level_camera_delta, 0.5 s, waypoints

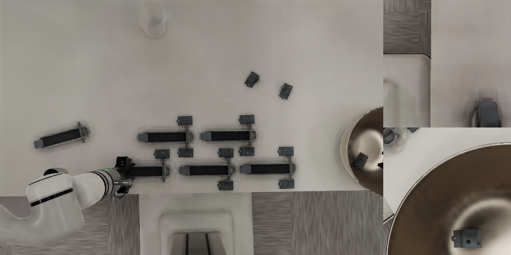R 489 658 -60, -10 97 -20, 50 22 84, 30. L -159 700 -96, 11 99 0, -2 0 100, 30. Camera 720, 0 100 3, 100 0 0

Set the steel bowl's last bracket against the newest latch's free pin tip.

R466535503494499493501 L500500500500500500470
